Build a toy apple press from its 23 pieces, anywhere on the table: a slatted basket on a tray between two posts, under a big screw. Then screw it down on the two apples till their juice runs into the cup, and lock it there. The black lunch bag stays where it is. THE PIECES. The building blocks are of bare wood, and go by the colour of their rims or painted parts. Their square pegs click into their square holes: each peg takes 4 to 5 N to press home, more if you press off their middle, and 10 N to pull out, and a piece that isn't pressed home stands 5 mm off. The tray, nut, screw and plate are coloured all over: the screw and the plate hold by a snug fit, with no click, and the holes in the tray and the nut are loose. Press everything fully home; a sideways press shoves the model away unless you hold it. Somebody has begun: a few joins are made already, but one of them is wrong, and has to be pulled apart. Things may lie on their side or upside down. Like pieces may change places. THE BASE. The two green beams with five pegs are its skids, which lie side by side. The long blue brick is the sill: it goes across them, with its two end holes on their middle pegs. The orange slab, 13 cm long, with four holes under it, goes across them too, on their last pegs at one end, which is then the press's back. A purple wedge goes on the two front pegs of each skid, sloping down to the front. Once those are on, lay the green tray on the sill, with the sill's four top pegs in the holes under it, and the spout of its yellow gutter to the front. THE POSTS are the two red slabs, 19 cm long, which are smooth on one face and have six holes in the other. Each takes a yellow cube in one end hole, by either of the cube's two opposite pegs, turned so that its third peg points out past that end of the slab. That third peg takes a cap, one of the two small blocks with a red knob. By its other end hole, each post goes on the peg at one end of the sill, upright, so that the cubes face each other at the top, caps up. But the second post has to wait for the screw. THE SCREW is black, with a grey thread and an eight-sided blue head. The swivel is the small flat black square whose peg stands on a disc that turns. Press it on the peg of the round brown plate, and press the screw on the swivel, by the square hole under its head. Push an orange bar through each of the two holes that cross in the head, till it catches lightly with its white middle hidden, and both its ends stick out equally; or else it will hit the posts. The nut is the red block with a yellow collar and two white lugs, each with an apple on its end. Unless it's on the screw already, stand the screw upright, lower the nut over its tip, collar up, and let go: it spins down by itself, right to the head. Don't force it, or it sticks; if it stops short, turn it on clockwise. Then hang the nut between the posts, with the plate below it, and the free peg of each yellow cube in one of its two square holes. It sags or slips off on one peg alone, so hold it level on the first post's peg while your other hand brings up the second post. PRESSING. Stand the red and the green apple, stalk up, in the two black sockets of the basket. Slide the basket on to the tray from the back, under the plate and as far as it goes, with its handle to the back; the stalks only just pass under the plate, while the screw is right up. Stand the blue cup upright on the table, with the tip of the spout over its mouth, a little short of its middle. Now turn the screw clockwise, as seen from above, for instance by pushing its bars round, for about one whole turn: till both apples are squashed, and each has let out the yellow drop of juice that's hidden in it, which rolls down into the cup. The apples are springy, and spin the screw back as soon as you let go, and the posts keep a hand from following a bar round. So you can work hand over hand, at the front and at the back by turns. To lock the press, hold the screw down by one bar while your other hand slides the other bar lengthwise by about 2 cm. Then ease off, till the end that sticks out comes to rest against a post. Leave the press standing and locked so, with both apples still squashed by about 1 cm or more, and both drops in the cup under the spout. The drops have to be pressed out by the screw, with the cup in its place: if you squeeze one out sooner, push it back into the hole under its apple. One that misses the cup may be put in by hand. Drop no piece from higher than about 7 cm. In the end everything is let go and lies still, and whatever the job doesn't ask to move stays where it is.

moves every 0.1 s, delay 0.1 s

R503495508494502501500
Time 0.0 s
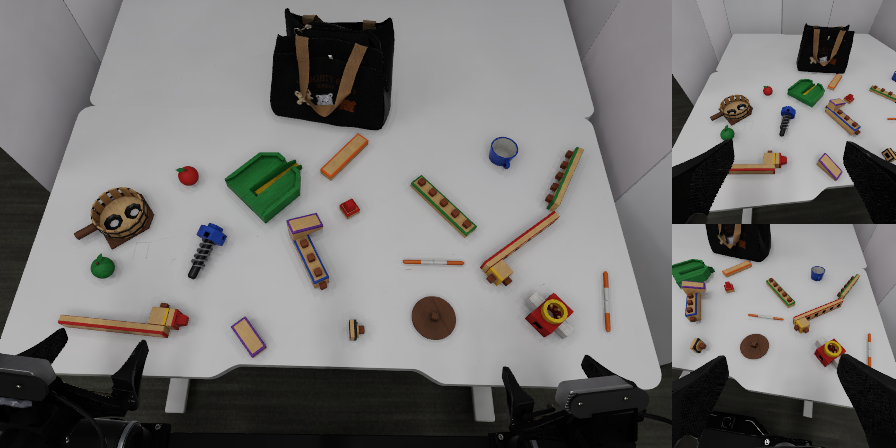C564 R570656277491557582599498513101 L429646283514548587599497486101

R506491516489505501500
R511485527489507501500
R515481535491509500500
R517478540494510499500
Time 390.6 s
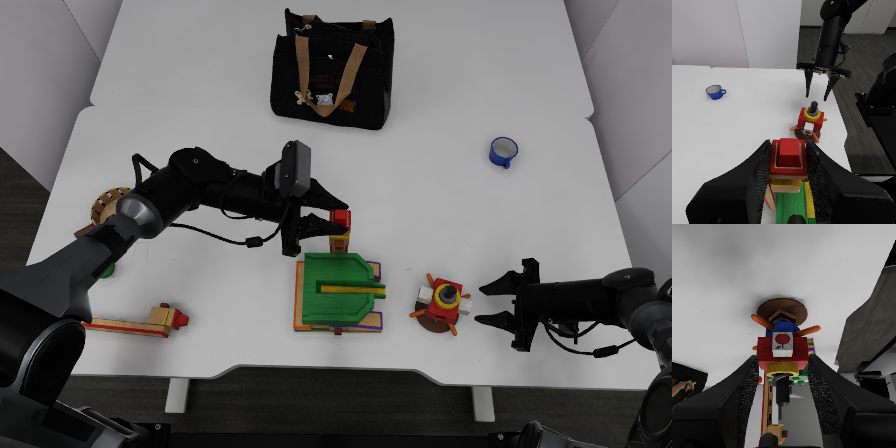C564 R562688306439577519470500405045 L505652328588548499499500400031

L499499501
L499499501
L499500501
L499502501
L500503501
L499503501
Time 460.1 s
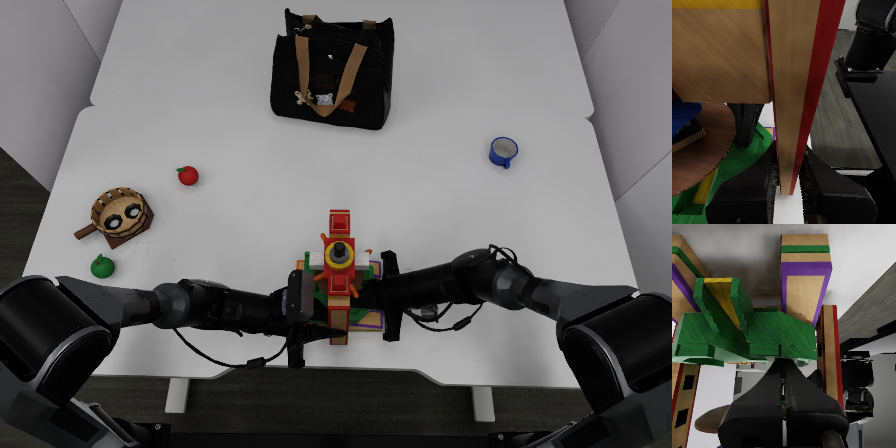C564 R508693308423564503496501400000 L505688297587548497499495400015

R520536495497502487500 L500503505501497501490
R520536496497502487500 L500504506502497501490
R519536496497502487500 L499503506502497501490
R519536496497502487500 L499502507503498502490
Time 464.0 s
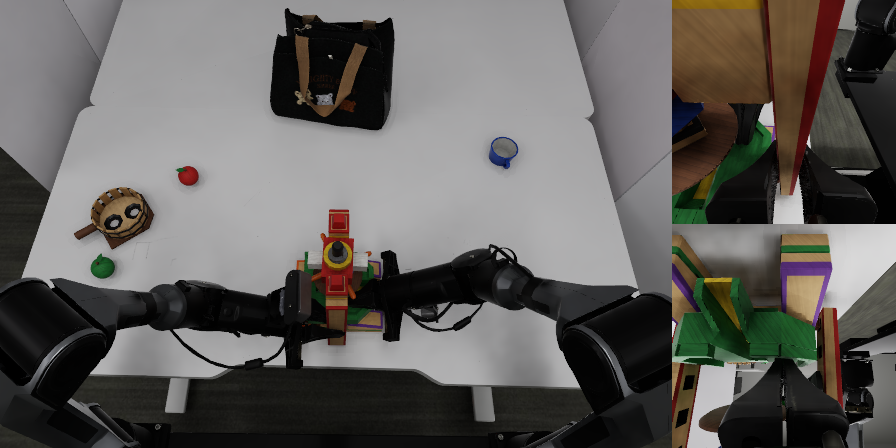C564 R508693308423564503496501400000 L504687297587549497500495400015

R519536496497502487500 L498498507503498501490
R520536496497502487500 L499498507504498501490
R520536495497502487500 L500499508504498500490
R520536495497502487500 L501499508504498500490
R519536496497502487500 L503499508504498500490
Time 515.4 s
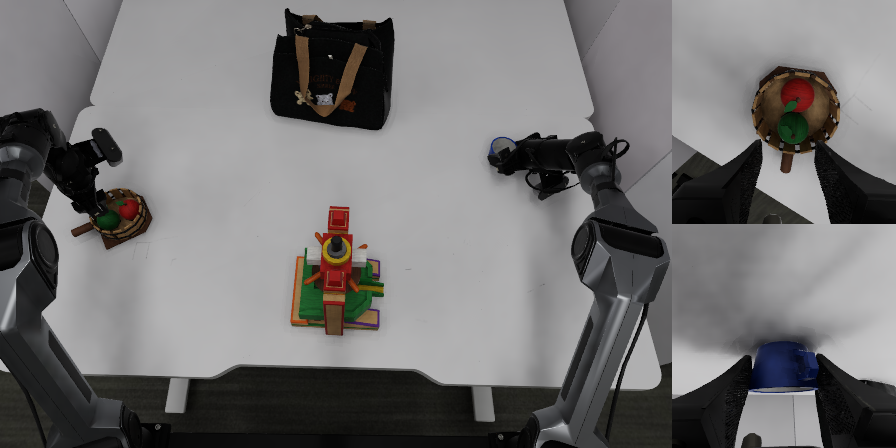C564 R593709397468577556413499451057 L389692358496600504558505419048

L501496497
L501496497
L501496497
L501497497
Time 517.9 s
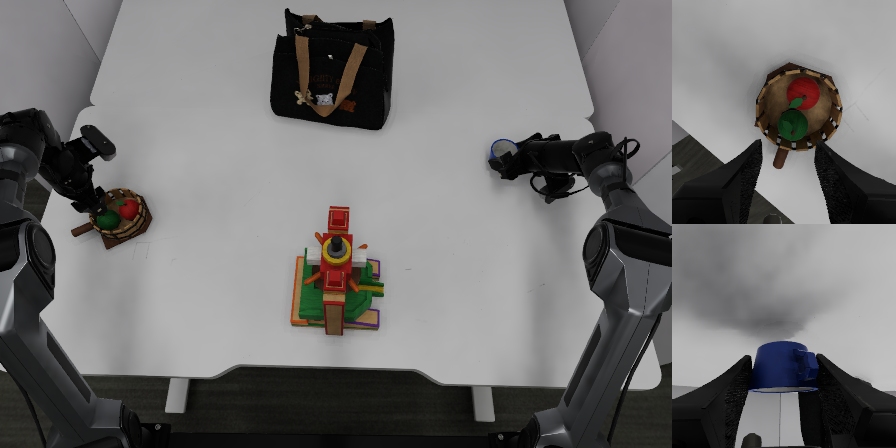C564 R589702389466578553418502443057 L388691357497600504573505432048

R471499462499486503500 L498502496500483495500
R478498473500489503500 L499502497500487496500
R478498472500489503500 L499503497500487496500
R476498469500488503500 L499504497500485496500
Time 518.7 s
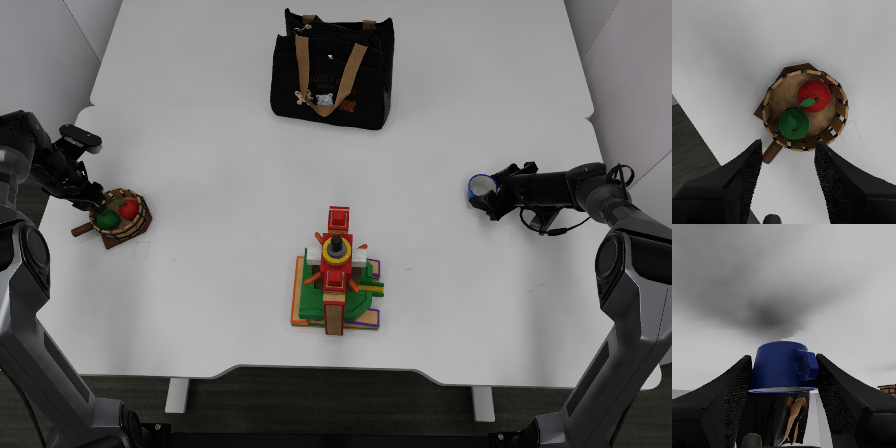C564 R575703368453578542435501424057 L386691357500600505590502456048

R472498463499487503500 L499504497500483495500
R478498473499490503500 L499505497500487496500
R478498472500490503500 L499505496499487496500
R476498469500489503500 L499506496499486496500
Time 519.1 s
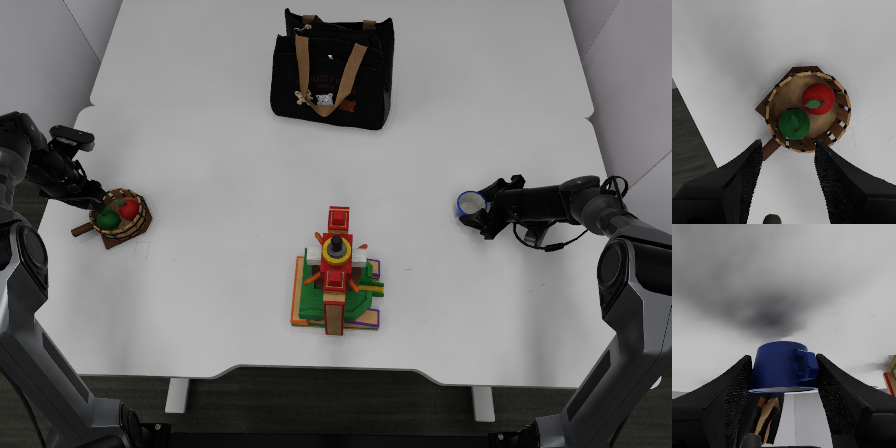C564 R569703359448578536444500417057 L386691356502600505595500468048

R473498463499487503500 L499506496499484495500
R479498473499490503500 L499506496499487495500
R478498472499489503500 L499506496499487495500
R477498468499489503500 L499507496499486495500
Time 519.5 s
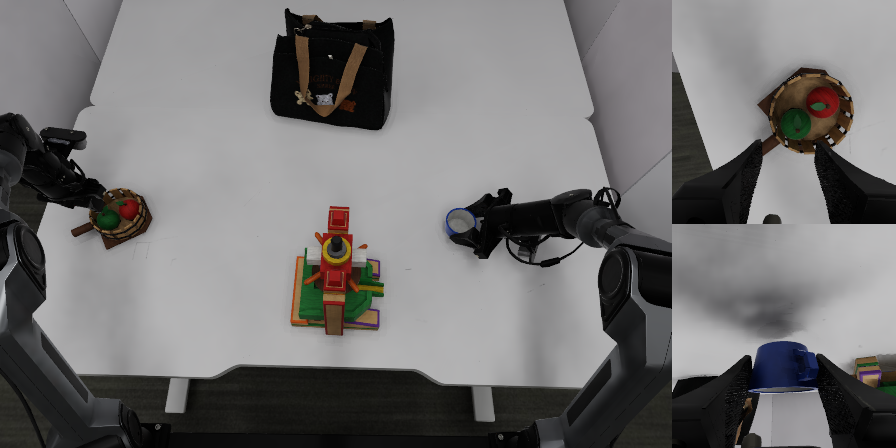C564 R561703349444578529455500411057 L385691356503600506598498482048

R474498462499487504500 L499507495498484495500
R479498471499490504500 L500507495498487496500
R478497471499490504500 L500508495498487495500
R476497468499489503500 L500508495498486495500
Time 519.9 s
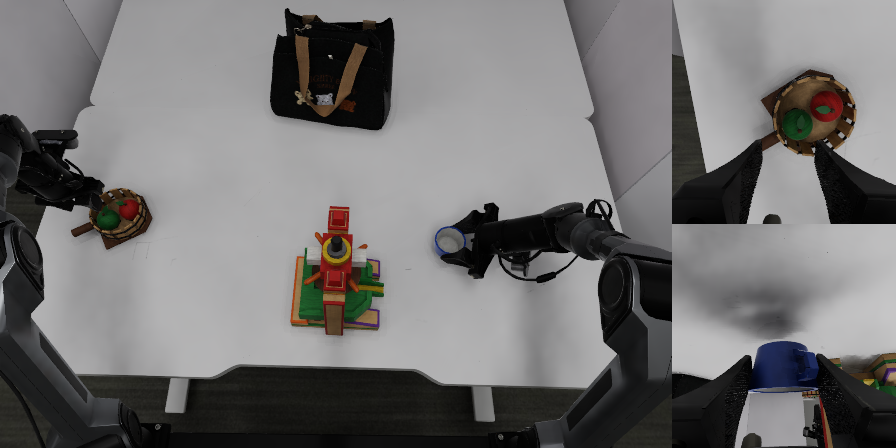C564 R555703339440577522466500406057 L384692356505600507600496496048

R473498462498487503500 L499508495498483494500
R479498472498490503500 L500508496498487495500
R480498471498490503500 L500508495498487495500
R478498467498489503500 L500507495498485495500
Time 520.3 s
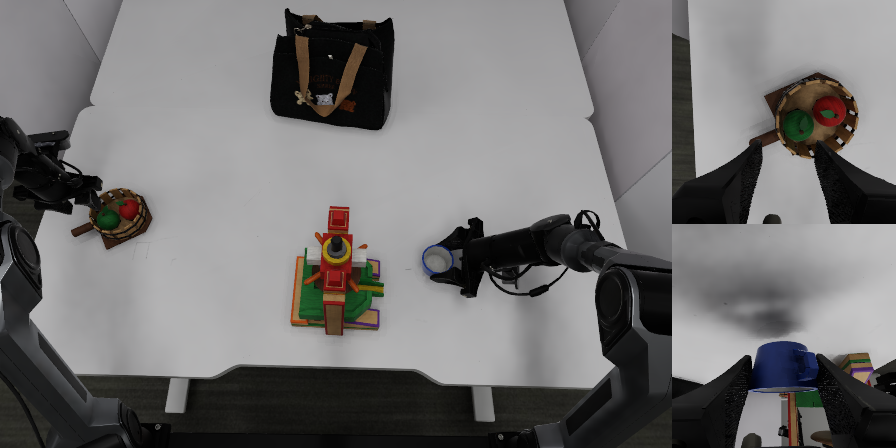C564 R548703329438577514477500403057 L384692355507600507599493510048

R476498464498488503500 L499507495498483495500
R475502467498489503500 L498507495498480494500
R475506471499491503500 L498508495498477493500
R477513482499495503500 L498509494497475492495
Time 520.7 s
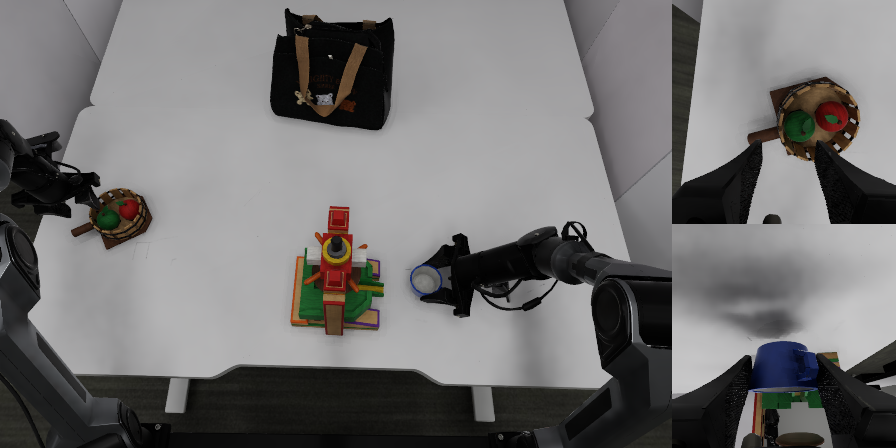C564 R541703319436577506490499401057 L383692355509599508596490527048

R481519492499498502500 L498509494497474492495
R488516498 L499508495498482494500
R494510499 L499507495497482494500
R497505498 L499507495497480494500
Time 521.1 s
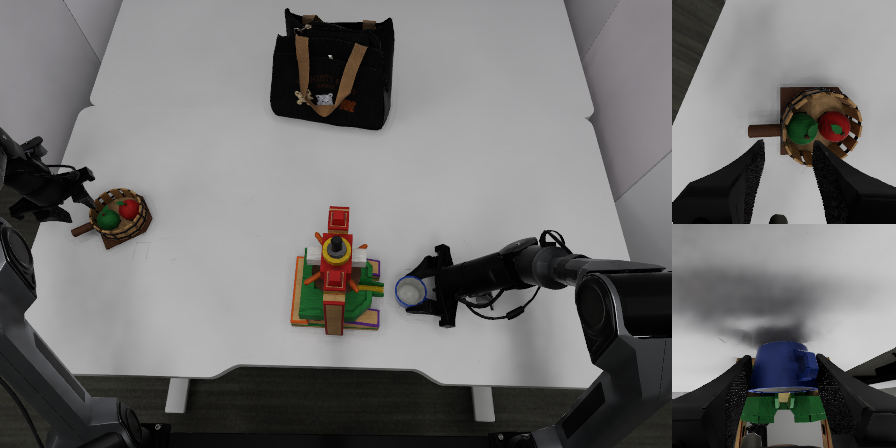C564 R536707317435576504494500400057 L382693354512599508586486549043

R498504497 L498507495497476493500
R499504497 L497508495497475492500
R499504497 L498508495497475492500
R498504497 L498509494496474492500
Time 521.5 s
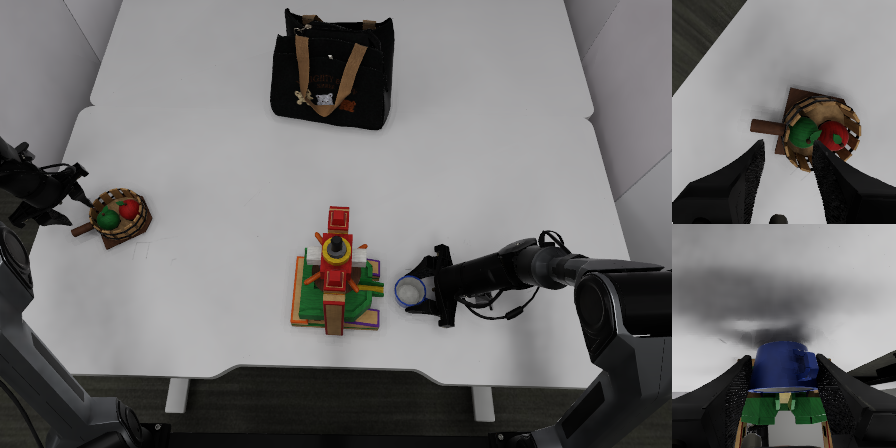C564 R536707317435576504494501400057 L380694353514599510571483568043

R498504497497501501500 L498508494496474492500
R498504497 L498508494496474492500
R499503497 L498508494496475491500
R499503497497501501500 L498508495496475491500
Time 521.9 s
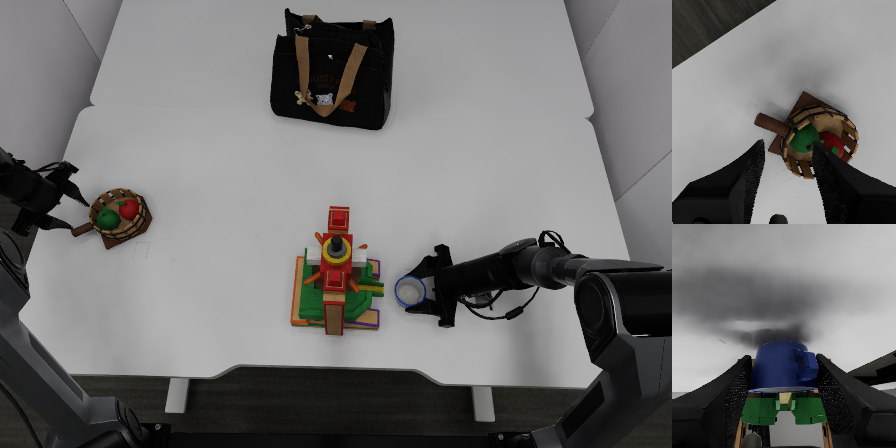C564 R536707317435576504494501400057 L379695353517598511549482585043

R499503497497501501500 L498508495496475491500
R498503497497501502500 L498508495496474491500
R498503497497500502500 L498508494495474491500
R498503497 L499508494495475491500
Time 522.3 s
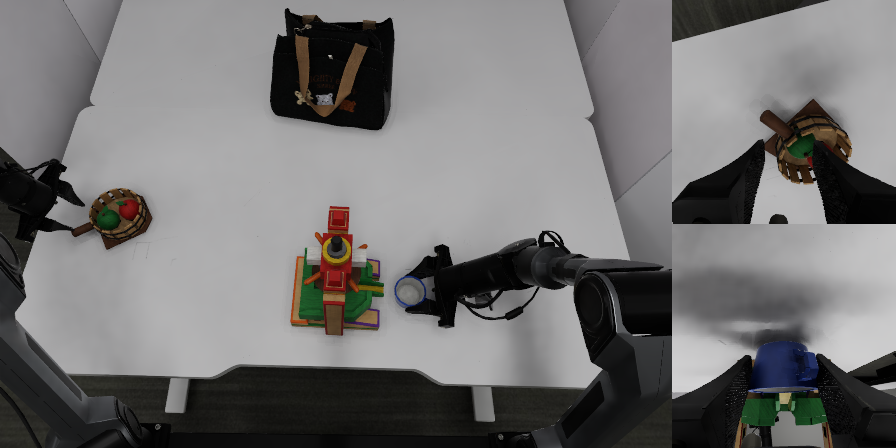C564 R536708317435576504494500400057 L378695352520597513523483596043

R498502497 L499508494495475491500
R498501498 L499508494495475491500
R498500498 L499508494495475491500
R498500498 L498508494495475491500
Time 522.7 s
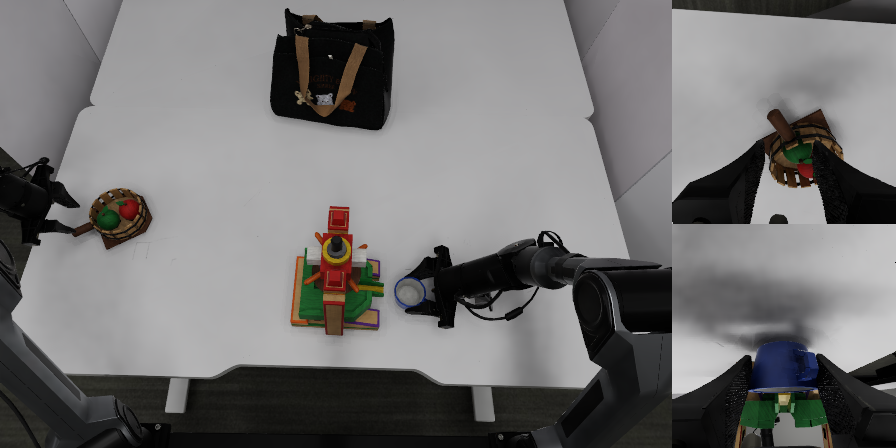C564 R536708316435576504494500400057 L377696351523596514496486599043

R498501498 L498508495494475491500
R498501498 L498508495494475490500
R498500498 L498508495494475490500
R498500498 L498506495495475490500
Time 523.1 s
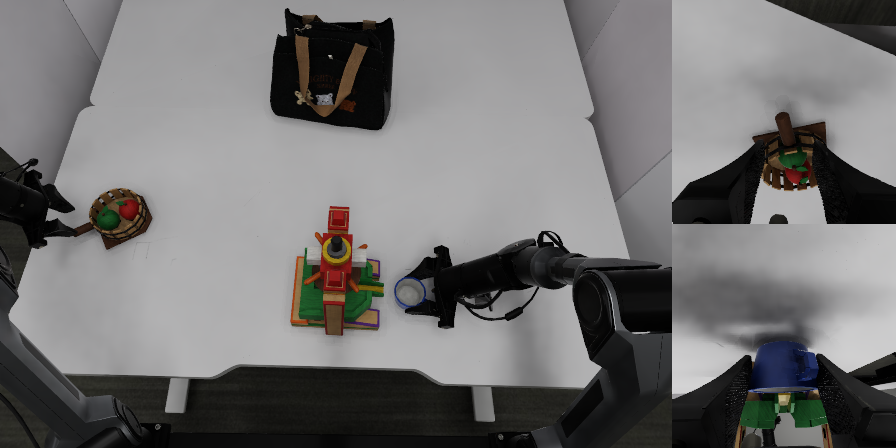C564 R536708316435576504494500400057 L376697350526595515469493595043

R498500498 L499505496496482493500
R498500498 L501505497498490495500
R498500498 L502505497499496496500
R498500498 L502505497499497497500
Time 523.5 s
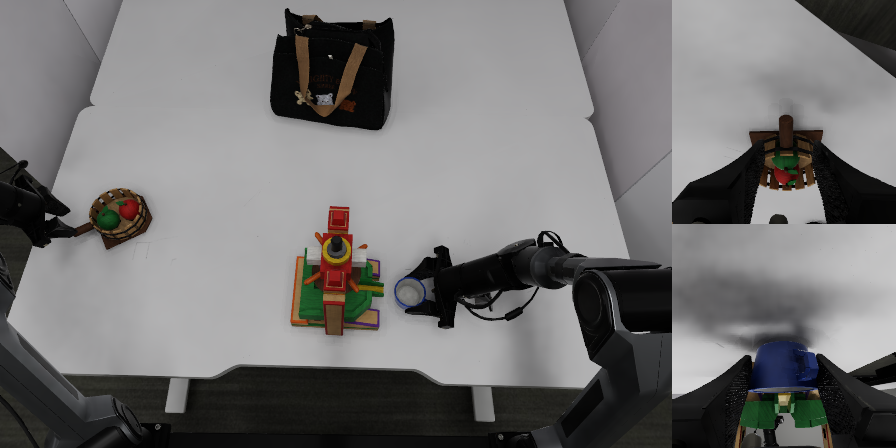C564 R536708316435576503494499400057 L375697350528595517454498589043

L501505497499498498500
L501505497499498498500
L501504498499498498500
L500504498
L500504498
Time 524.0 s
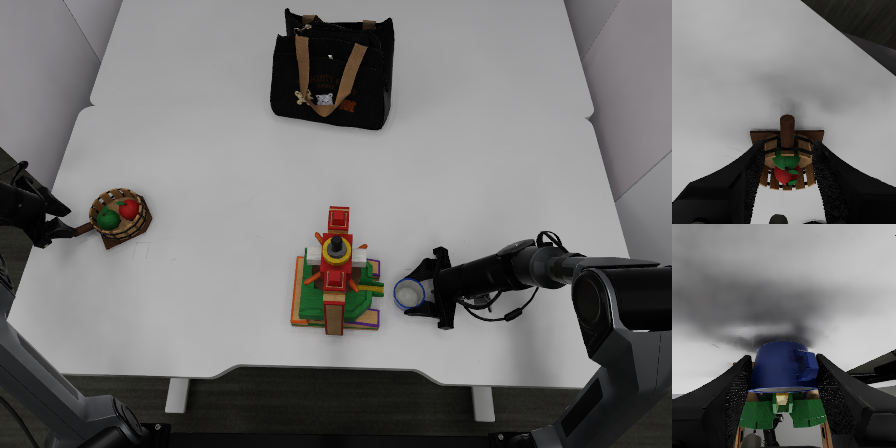C564 R535708316434575502494498400057 L375698349528594517453498588043

L501504498
L501504498
L500504498
L501504498
L501504498
L501504498
L500504498
L500504498
L501504498
L500504498
L500504498
L500504498
L501504498
L501504498
L501503499
L500503499
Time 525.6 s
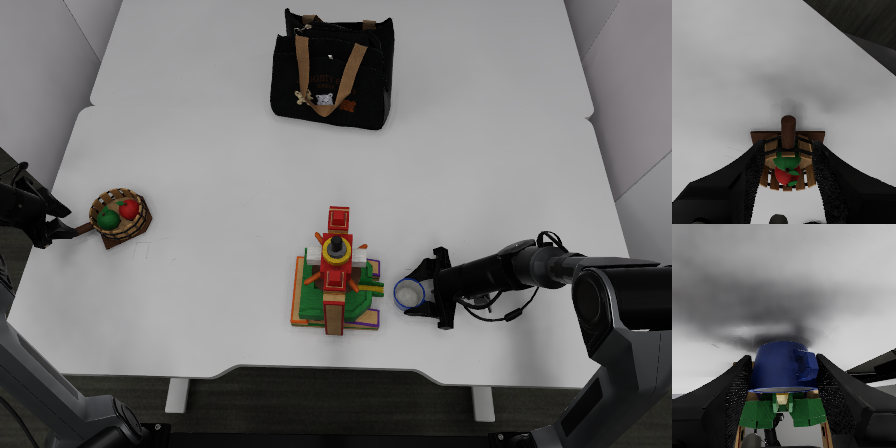C564 R535708316434575502494498400057 L375698349529594517452499588043

L500503499
L500502499
L500502499
L500502499
R495501501 L500502499
R489503502 L501502499
R485503502501500500500 L501502500
R484503501
R490503502
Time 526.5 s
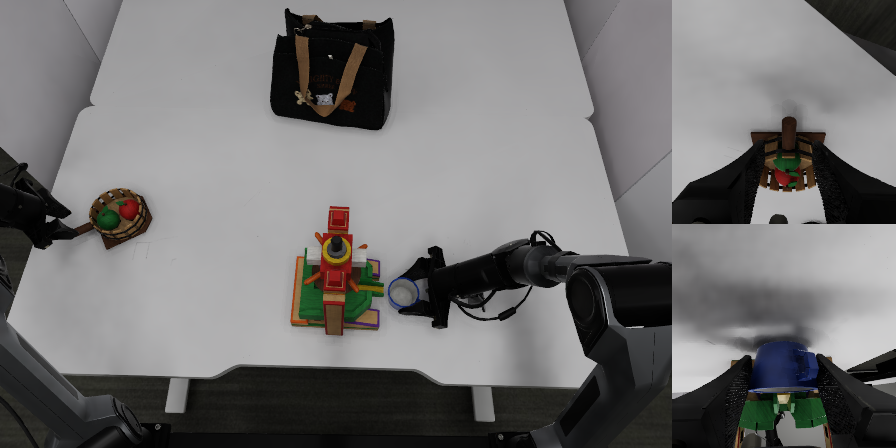C564 R532708316433574502494497400057 L375698349529594517452499588043

R492503502
R492503502
R491502502
R493502502
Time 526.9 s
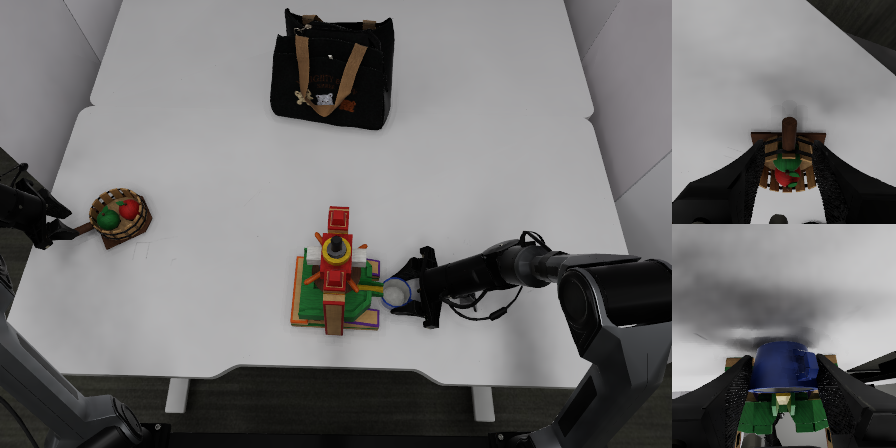C564 R529709316433574502494498400057 L375699349529594517452500588043

R494503502
R493505502
R495505502
R498504502
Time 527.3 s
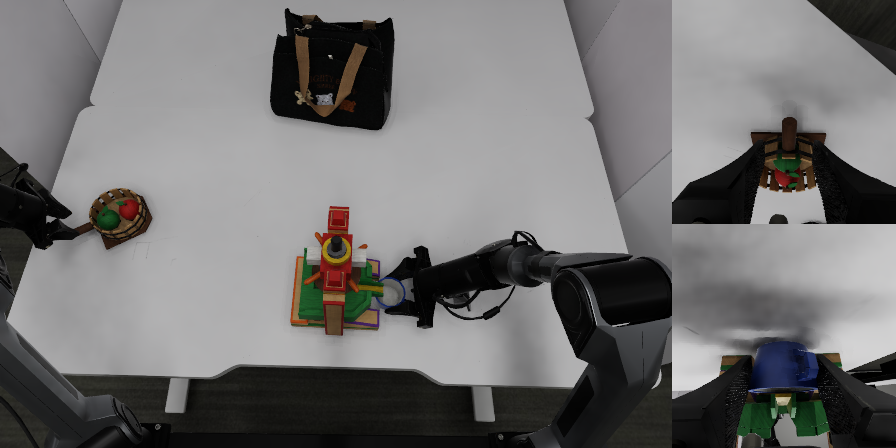C564 R526709317433574502495498400057 L375699349529594517452500587043

R500503501
R501502501
R501502501
R501503501
R501503501
R501502501
R501502501
R501503501
R501502501
R501502501
R501502501
R501502501
R501503501
R501502501
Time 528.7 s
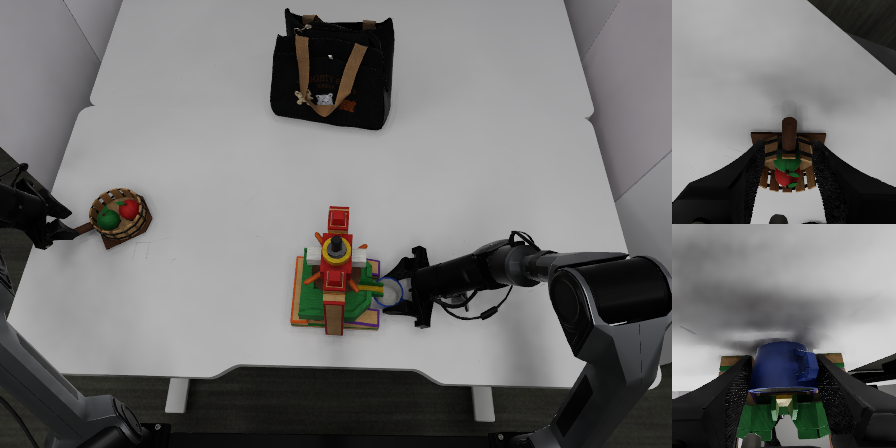C564 R525709317433574503494498400057 L375699349529594517451500587043

R502502501
R502502501
R502502501
R502502501
R502502501
R502502501
R500499500501500500490 L503510502
R497496499501499502490 L505520504
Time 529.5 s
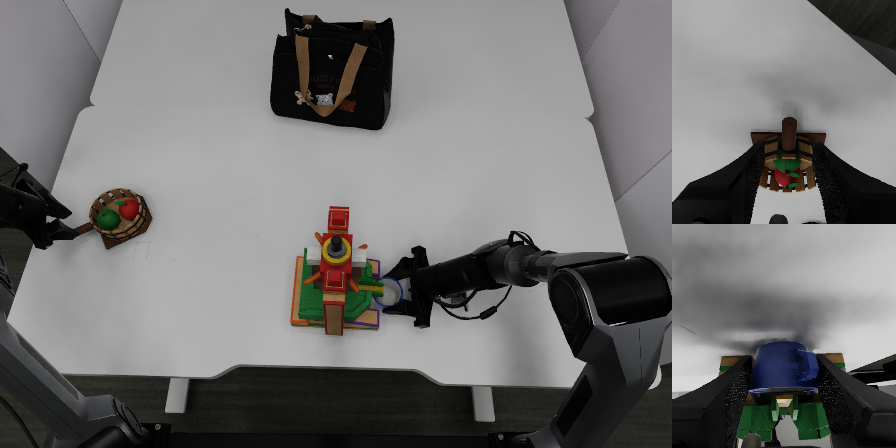C564 R525709317433574503494498400057 L375699349529594516451500587043

R497496498500499502520 L507528507500499500500
R498496499500500502520 L508531509
R506488498500500502512 L506520508
R512481498 L503509506
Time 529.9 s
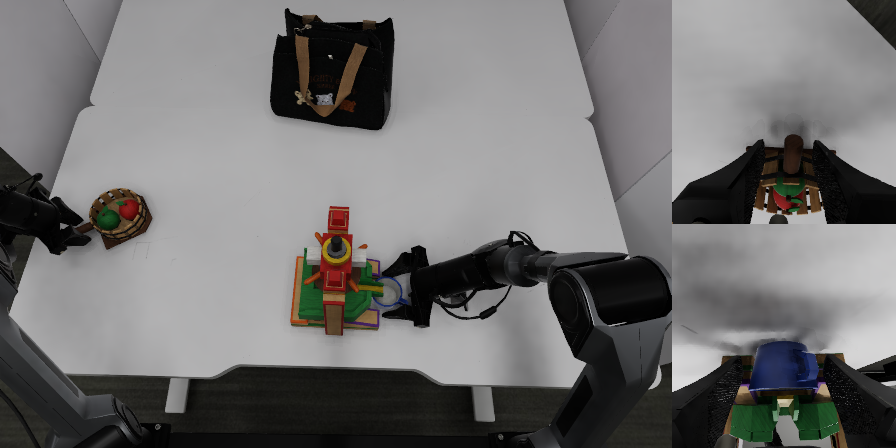C564 R525709317433574503494499400075 L378707350530594516449502586043

R515478497 L501501504
R514480494498498502500 L500499503502501501485
R510482492498498502500 L500499503502501501485
R508484492498498503500 L500499503502501501492
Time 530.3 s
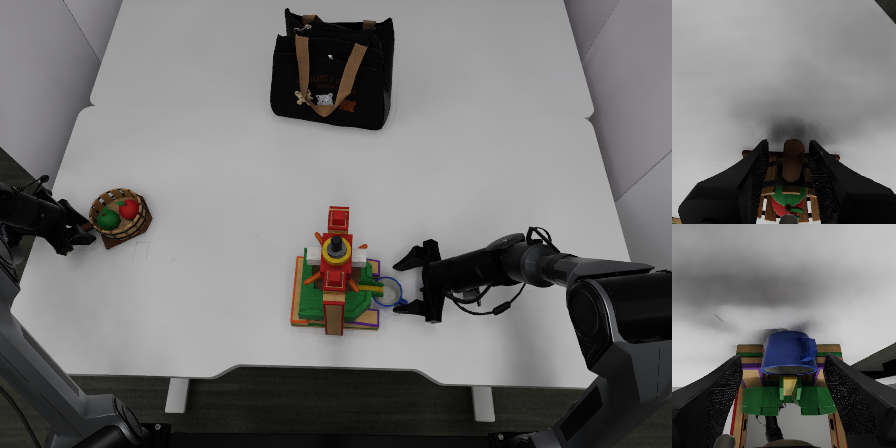C564 R530704318434575505493501400075 L379709350530594516449502586033

R506486493498498503500 L499499503
R505487493498498503500 L499499502
R504488494498498503500 L499499502
R504488494498498503500 L499499502
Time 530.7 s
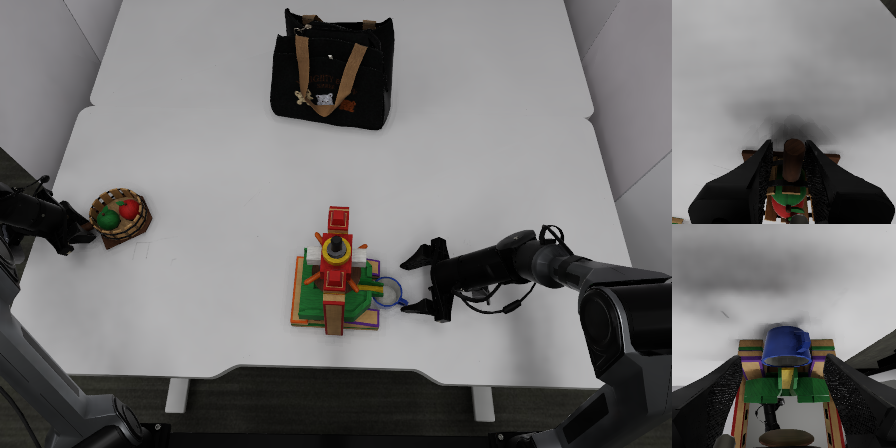C564 R533701318434575505494500400075 L379709350531594516449502586029

R504487495498499503500 L498498503
R502489496499499503500 L498498503
R500491496499499503500 L499498502501501501472
R499493496499498503500 L499498502501501501472
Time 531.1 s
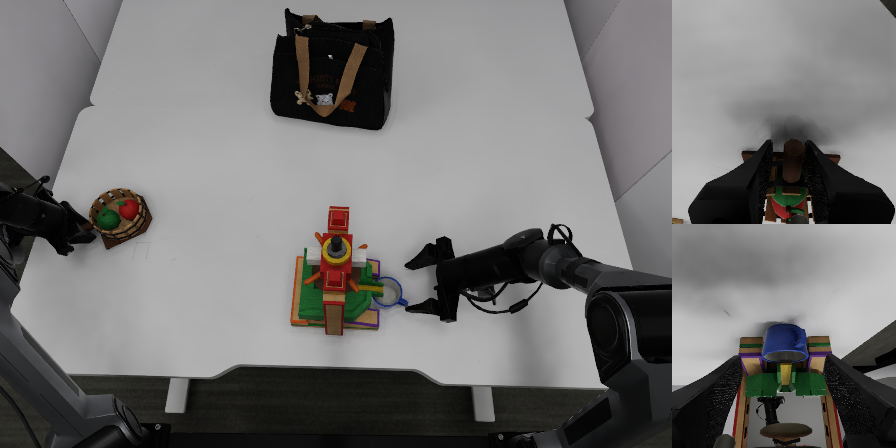C564 R535700317434575504493500400075 L379709350531594516450501586022

R498493496499498503500 L499498502501501501486
R498493496499498503500 L499498502501501501486
R498493496499498503500 L499498502501501501486
R498493496499498502500 L499498502
R498493497499498502500 L499498502
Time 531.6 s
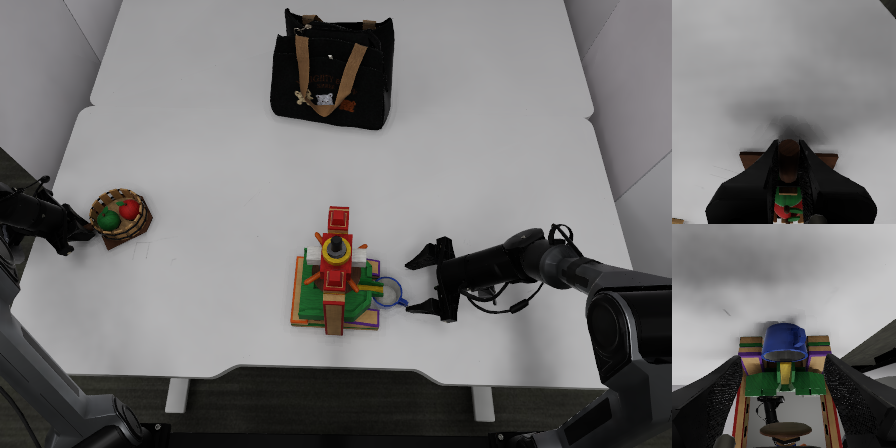C564 R535699317434575504493499400075 L379709350531594516450501586015

R498493497500498503500 L499499502
R498494497500498503500 L499499502
R498494496499498503500 L499499502
R497494496499499503500 L499499502
R497494496499499503500 L499499501
R498494496499499503500 L499499501
R498494496499499503500 L499499501
R498494496499499503500 L499499501
R498494496499499503500
R497494496499499503500 L499499501
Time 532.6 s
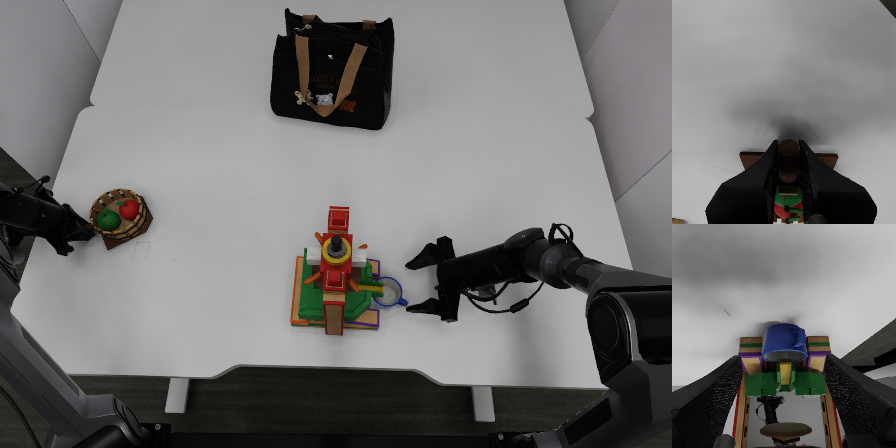C564 R535699317434575504493499400075 L379709350531594516450501587015

R498495497
R498496498
R499497498
R499497498
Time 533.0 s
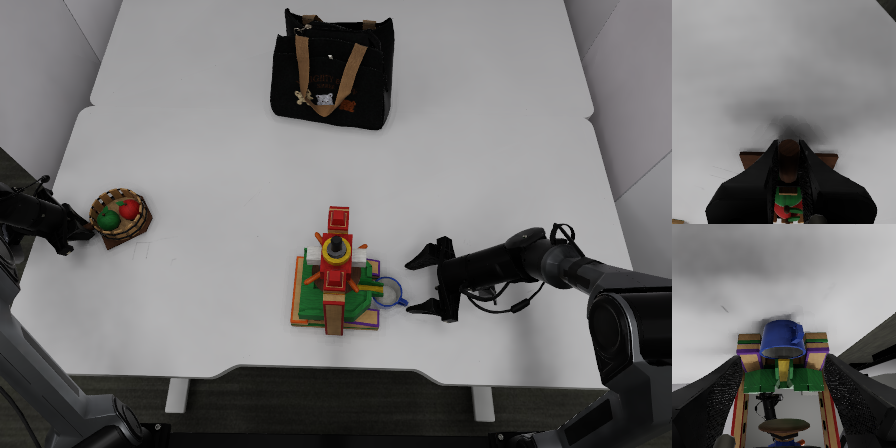C564 R535698317433574503494499400075 L378709351530594517450500587015

R499498498
R499498498
R499498498
R499498498
R499498498
R499498498
R499499499
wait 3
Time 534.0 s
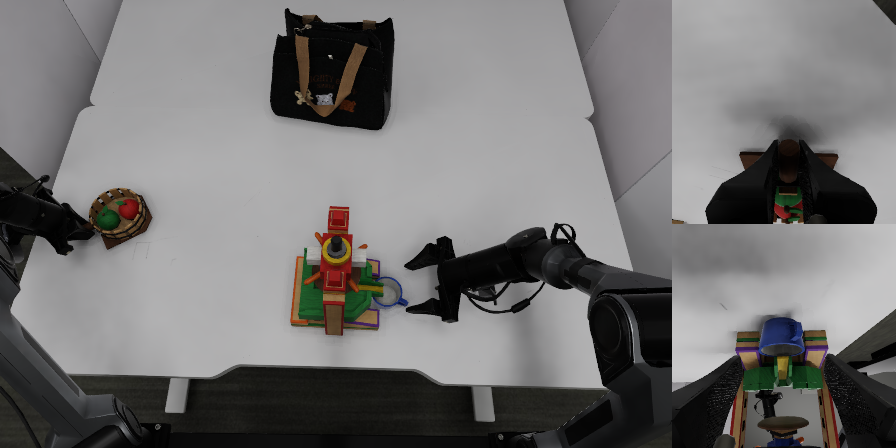C564 R534698316432573503494499400075 L378709351530594517450500587015

R499499500504496497500 L502487499
R499498500507492494500 L504474498
R499497501511489491495 L518471493500504500490
R500498503514487489495 L531473487499507500490
R501499506512490490500 L530484486498507499490
R501499507513490490500 L535492482497508498490
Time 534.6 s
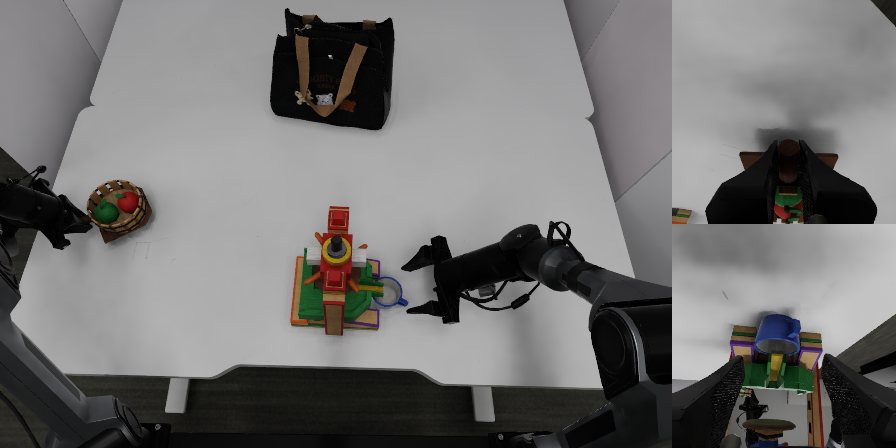C564 R534697315437578502506508400071 L382700350529594518453497588015

R501498507514490490500 L538494480497509498490
R501498507513491491500 L533495481497508499490
R501498507513490491493 L535494483498508499490
R500497508515489490493 L536493483499509500490
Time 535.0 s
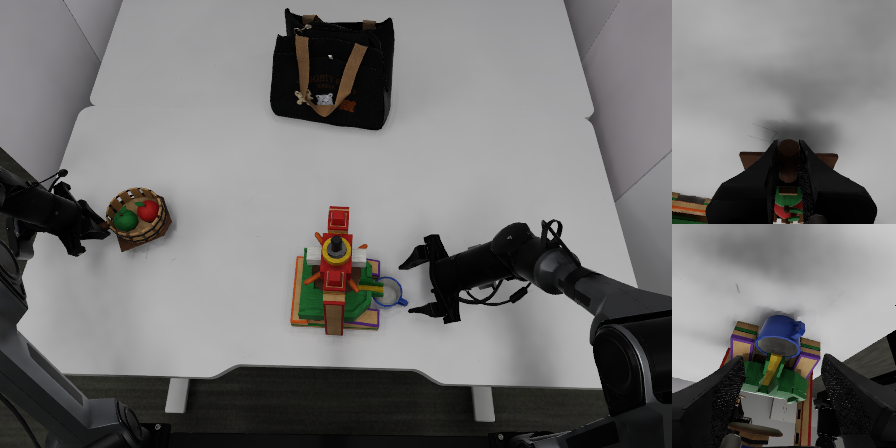C564 R534696316443582505516516403071 L392698346532594514460500591015

R500497508513491491500 L531495484499508500490
R500496510515490491500 L533494484499508500490
R500496510516490490500 L535494483499508500490
R500496511514491491500 L531495484499507500490
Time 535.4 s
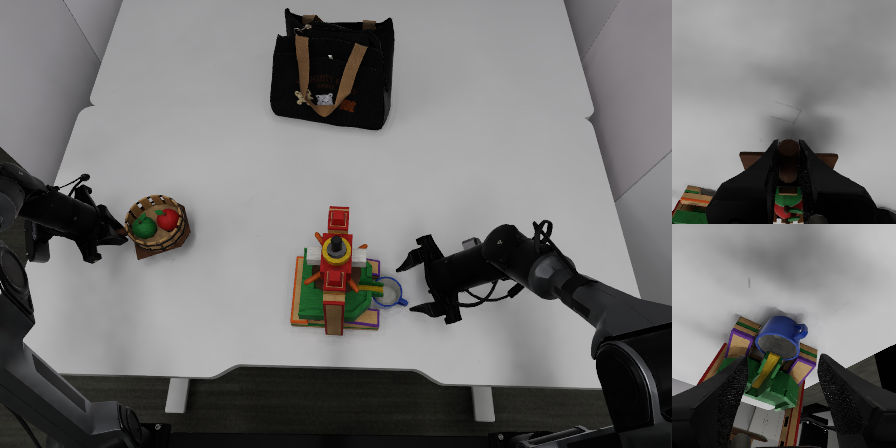C564 R533695316451587508531526408064 L404695341533594511469500595015

R500496510515491491493 L533495483499508500490
R500495509515490491493 L535494482499508500490
R500495510514492493500 L530495484499507500490
R500496508514491493495 L532494483498507500490
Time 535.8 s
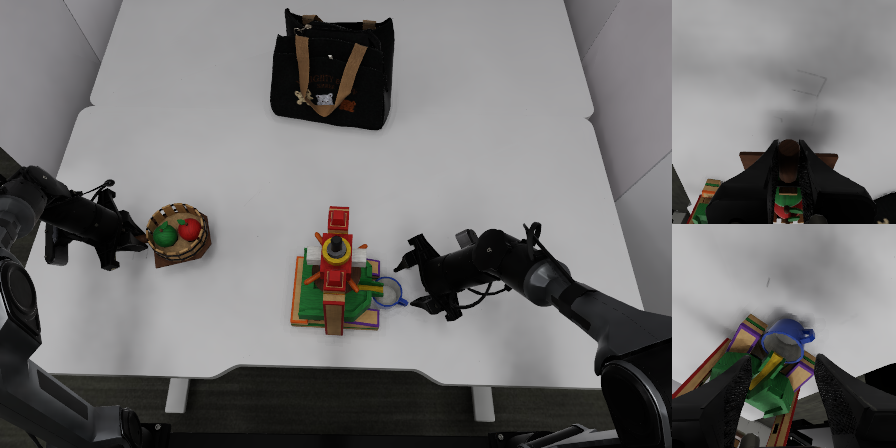C564 R533694317457589514542533415058 L414693337534594509477499597015

R499496507515489492495 L535494482498508500490
R499496506514490493500 L530495484498506500490
R499496507514489492500 L532495482498507500490
R499495507515489492500 L534495481498507500490
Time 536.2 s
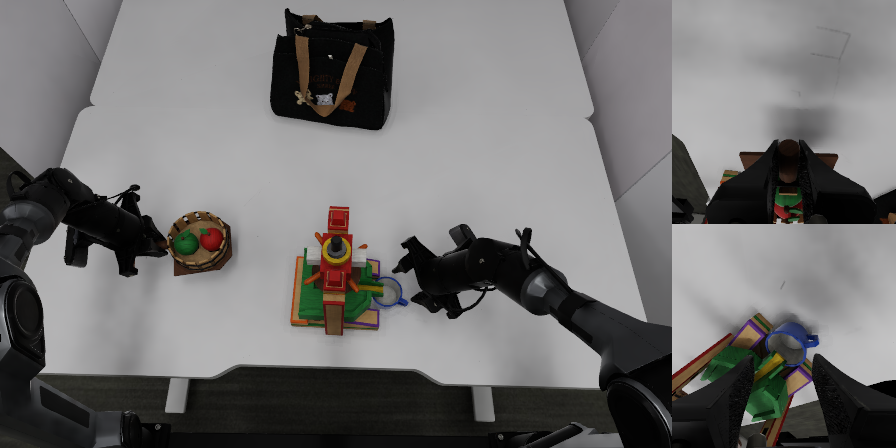C564 R532693318462590521554540426053 L426690332534594505487499599015

R499495507514490493500 L530496483498506500490
R498494507515490494492 L531495482498506501490
R497494507516489494492 L533494481498507501490
R497494508514490495500 L529495483498506501490
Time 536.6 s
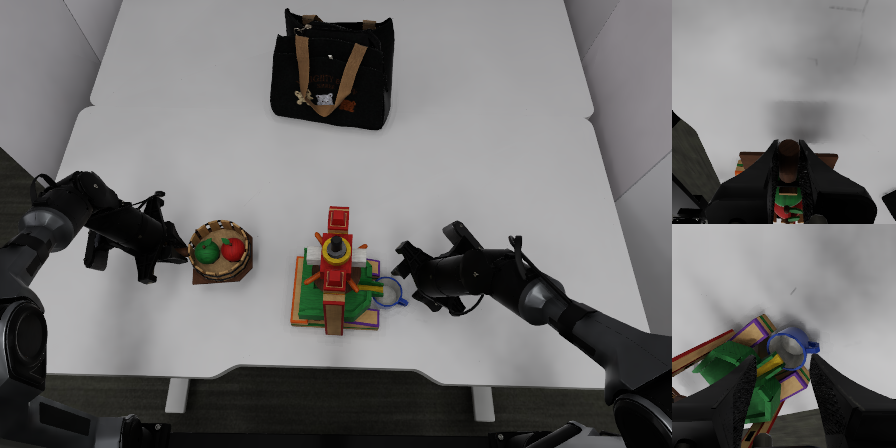C564 R532692318466590527566543438047 L436687328534594502495499600015

R497493508515489495495 L531497483498506500490
R496492508517487494495 L534497482498507500490
R496493507515489495500 L526499485498505500490
R495492508516488495495 L523503488499503501490
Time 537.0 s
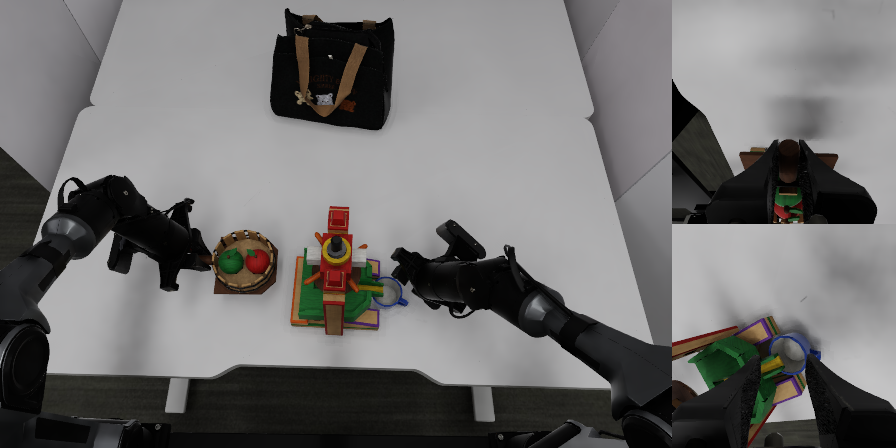C564 R532691319468588535575546453041 L447685323535594499504500600015

R495490508518487495500 L523507491
R494489508520485495493 L526511492
R493488509521484495495 L526513494
R491487509521483496493 L516512495
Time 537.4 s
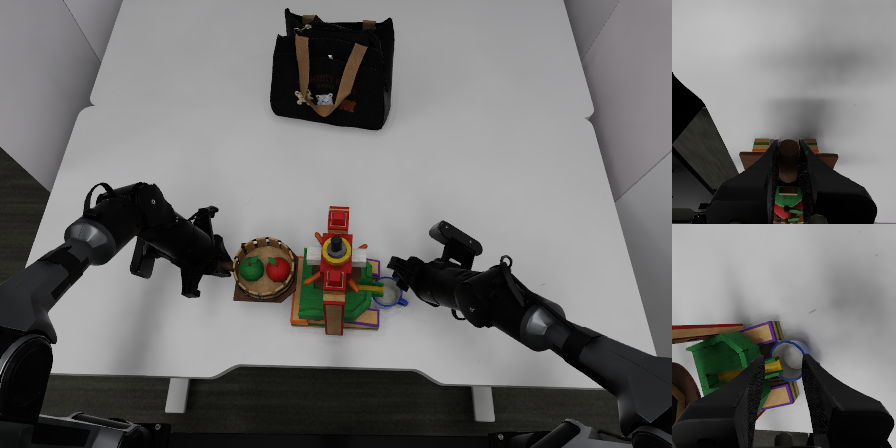C564 R532689320469585544584545471033 L456686321534594499507499600015

R490487508521482496495 L506510495497499500490
R490486507521482497492 L500508495497499500490
R489485506521481497494 L499507495497500500490
R488484506521481497491 L499507495497499500490
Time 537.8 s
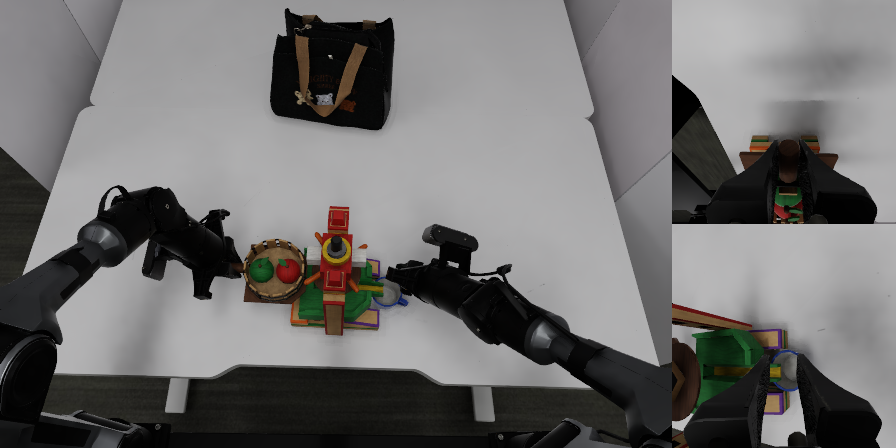C564 R531687321466578553590543496024 L459687321534594500507498600015

R487484506521480497494 L499507495497499500490
R488484506521480498491 L499506495497499500490
R489483506521481499494 L499507495497499500490
R489482506520480500494 L499506495497499500490
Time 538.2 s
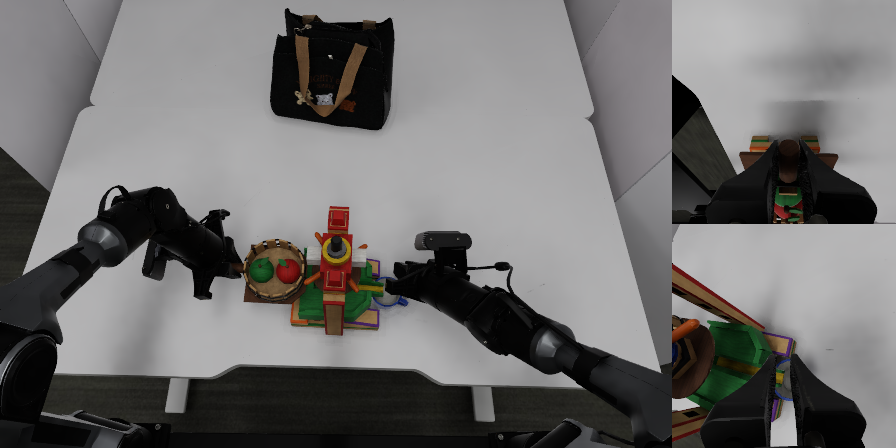C564 R529684322458569559591536522012 L459687321534594499507498600015

R488481505519479500500 L499506495497499500490
R487481504518478501494 L499507495497499500490
R486482502517478502500 L499506495497499500490
R485483501516477502500 L499506495497499500490
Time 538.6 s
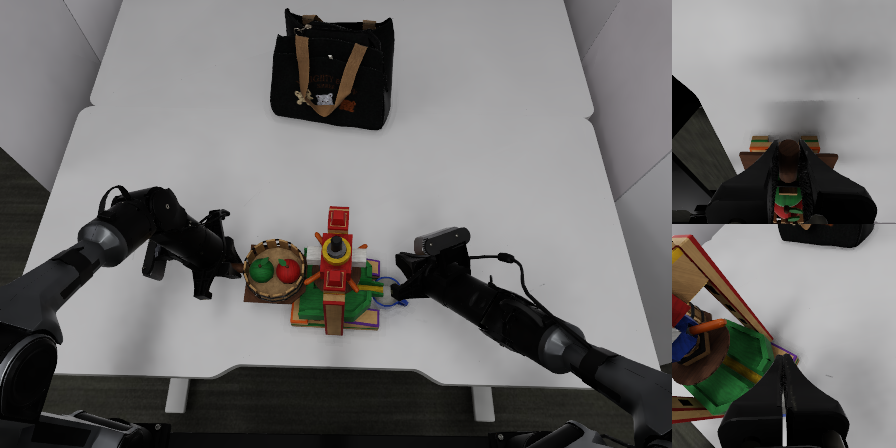C564 R528680325448559562585527546000 L459687321534594499507498600015

R485485500515477502500 L499506495497499500490
R486487499513476502500 L499507495497499500490
R486485500513475502500 L499507495497499500490
R485484500512474502500 L499505496
